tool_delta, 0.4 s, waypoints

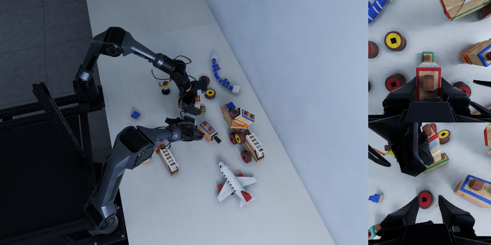R 1 1077 707, -3 79 62, 91 27 -30, 45. L 35 1074 820, 27 96 0, 2 0 -100, 31. Camera 1129, 0 83 56, 100 0 0

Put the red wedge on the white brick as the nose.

R499500500500500500501 L493499508501497501489
